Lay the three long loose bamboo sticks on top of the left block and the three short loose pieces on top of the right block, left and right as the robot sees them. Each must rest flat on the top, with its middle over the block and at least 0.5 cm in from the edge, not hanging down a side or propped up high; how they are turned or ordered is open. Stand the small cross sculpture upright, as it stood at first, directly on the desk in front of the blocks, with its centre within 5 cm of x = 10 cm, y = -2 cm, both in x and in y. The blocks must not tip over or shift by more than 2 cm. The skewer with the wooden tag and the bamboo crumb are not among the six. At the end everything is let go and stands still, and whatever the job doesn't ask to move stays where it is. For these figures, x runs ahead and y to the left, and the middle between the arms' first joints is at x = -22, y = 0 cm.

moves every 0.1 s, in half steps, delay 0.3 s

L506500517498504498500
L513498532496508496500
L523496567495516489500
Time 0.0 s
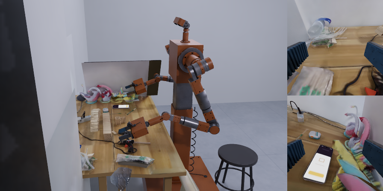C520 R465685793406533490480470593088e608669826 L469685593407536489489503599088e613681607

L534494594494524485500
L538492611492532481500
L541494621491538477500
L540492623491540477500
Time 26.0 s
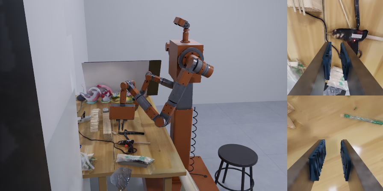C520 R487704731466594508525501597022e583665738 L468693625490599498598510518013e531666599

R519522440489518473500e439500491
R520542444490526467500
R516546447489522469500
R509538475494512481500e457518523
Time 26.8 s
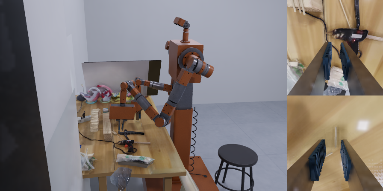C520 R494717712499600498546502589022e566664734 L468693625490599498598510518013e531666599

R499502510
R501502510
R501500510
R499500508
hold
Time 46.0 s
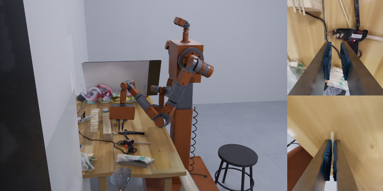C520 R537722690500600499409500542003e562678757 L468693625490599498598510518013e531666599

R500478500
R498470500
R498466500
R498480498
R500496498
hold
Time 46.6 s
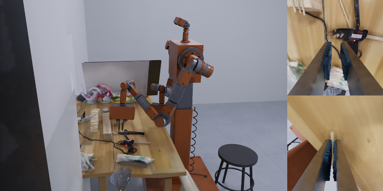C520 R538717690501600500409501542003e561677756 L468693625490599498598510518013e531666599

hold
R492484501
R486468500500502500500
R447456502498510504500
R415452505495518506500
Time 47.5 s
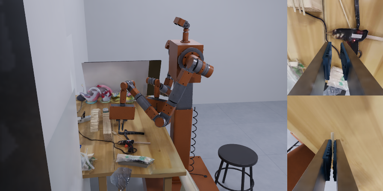C520 R522706691497600497415499553003e551674752 L468693625490599498598510518013e531666599

R370488512493540509500
R370490512493538509500
R370492512493538509500
R372490514493538509500
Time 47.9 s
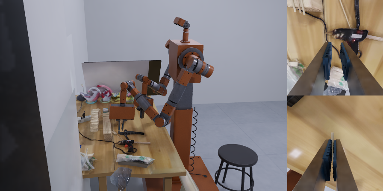C520 R498703693490599494431498573003e541671751 L468693625490599498598510518013e531666599

R372490514493538509500
R370492512493538509500
R374496512495534508500
R380498513495528508500
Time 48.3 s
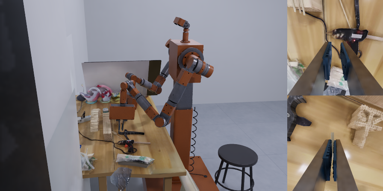C520 R466702696480598493459498591003e528665750 L468693625490599498598510518013e531666599

R398506509495518506500
R418514509498512502500
R449518506500506500500
R475518503
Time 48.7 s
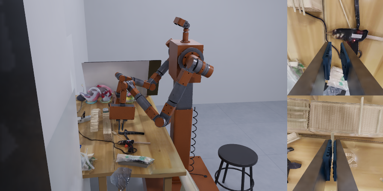C520 R441702698473596494478500598003e517658750 L468693625490599498598510518013e531666599

R492512501
hold
hold
hold
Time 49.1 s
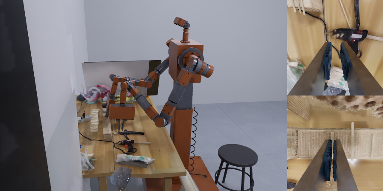C520 R434705699473596495481500598003e512655750 L468693625490599498598510518013e531666599

R500500500500500500509
R500500500500500500509
R500500500500500500505
hold
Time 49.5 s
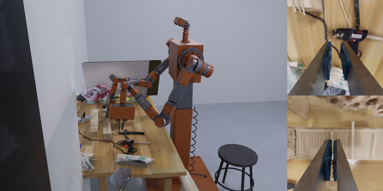C520 R434705699473596495481500598007e512655750 L468693625490599498598510518013e531666599

hold
hold
R508484503
R513468506
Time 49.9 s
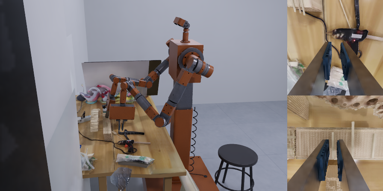C520 R434705699473596495481500598011e512655750 L468693625490599498598510518013e531666599

R553470514503494488540
R592478526507490477540
R588496526507488471540
R578514523508488467540
R547522513504492478540
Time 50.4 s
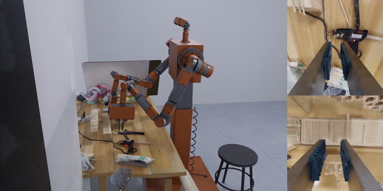C520 R442699702479598496479499598027e513655750 L468693625490599498598510518013e531666599

R520524504501496490530
R508514503500498496518
R502502500500500500505
R500500500
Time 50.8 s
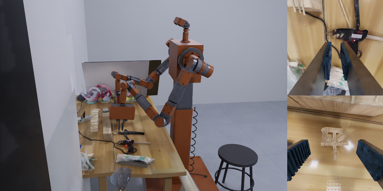C520 R456702705498600500471500596076e514656750 L468693625490599498598510518013e531666599

hold
hold
R502514502500502500500
R503528506500506500500
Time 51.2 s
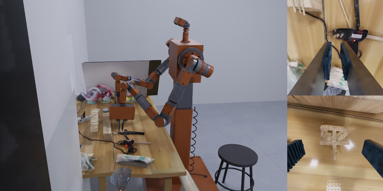C520 R456703706499600500471500596088e515657751 L468693625490599498598510518013e531666599

R505550507500506498500
R506564503500504498500
R504550502
R502530502
R500514502500500500464
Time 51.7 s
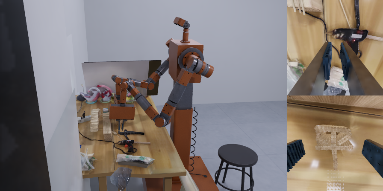C520 R457713706499600499474501597088e516659752 L468693625490599498598510518013e531666599

R502504500500500500464
R500500500500500500474
R500500500500500500486
R500500500500500500492
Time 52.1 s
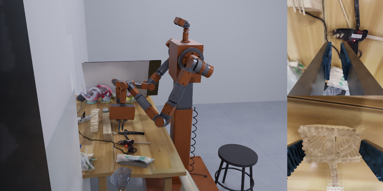C520 R457717706500600499474501597066e518660752 L468693625490599498598510518013e531666599

R500500500500500500492
R500500500500500500492
hold
hold
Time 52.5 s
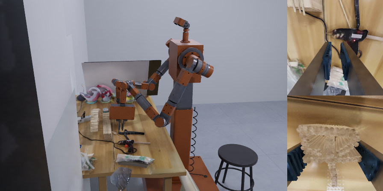C520 R457717706500600499474501597060e518661752 L468693625490599498598510518013e531666599

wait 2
R506484501
R510468499
R549462489
R588464484
R609482480
R617498479
R605510482
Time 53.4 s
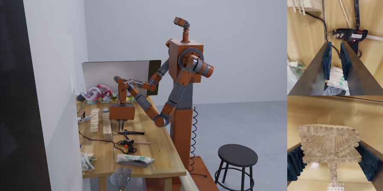C520 R467709705499600499475501597060e524663751 L468693625490599498598510518013e531666599

R588516484
R564528489
R543536493
R522530498
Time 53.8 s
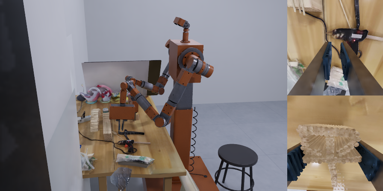C520 R487710702499600499475501597060e538669750 L468693625490599498598510518013e531666599

R508522501
R502512500
hold
hold
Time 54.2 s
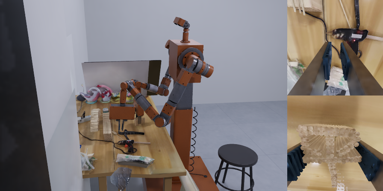C520 R495716700500600499474501597060e546672750 L468693625490599498598510518013e531666599

hold
R500500500500500500526
R500500500500500500526
R500500500500500500517
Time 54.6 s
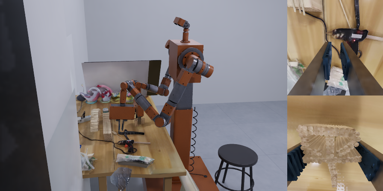C520 R495716700500600499474501597060e546672751 L468693625490599498598510518013e531666599

R500500500500500500505
hold
hold
hold
